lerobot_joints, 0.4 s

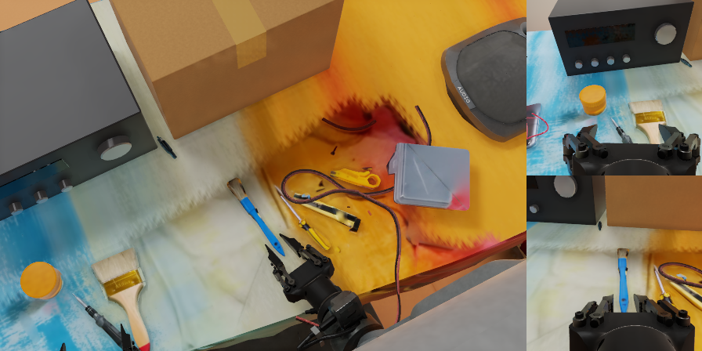R joints -48 46 -68 103 44 22 66, 302 -97 9, 83 15 -54, 18 -98 0, 31. L joints 112 -74 -32 -123 -7 19 0, 283 225 99, 79 -10 -61, -14 -99 -2, 89. Camera 125 16 1120, 26 -13 -96, -45 -90 0
{"right_j1.pos": -48.0, "right_j2.pos": 46.4, "right_j3.pos": -67.6, "right_j4.pos": 103.1, "right_j5.pos": 44.4, "right_j6.pos": 21.8, "right_j7.pos": 66.4, "right_grip.pos": 35, "left_j1.pos": 112.2, "left_j2.pos": -74.4, "left_j3.pos": -32.0, "left_j4.pos": -123.0, "left_j5.pos": -7.3, "left_j6.pos": 19.1, "left_j7.pos": -0.1, "left_grip.pos": 100}

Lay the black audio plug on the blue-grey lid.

{"right_j1.pos": -43.4, "right_j2.pos": 44.9, "right_j3.pos": -64.8, "right_j4.pos": 110.5, "right_j5.pos": 51.1, "right_j6.pos": 13.6, "right_j7.pos": 66.4, "right_grip.pos": 36, "left_j1.pos": 112.2, "left_j2.pos": -74.4, "left_j3.pos": -32.0, "left_j4.pos": -123.0, "left_j5.pos": -7.3, "left_j6.pos": 19.1, "left_j7.pos": -0.1, "left_grip.pos": 100}
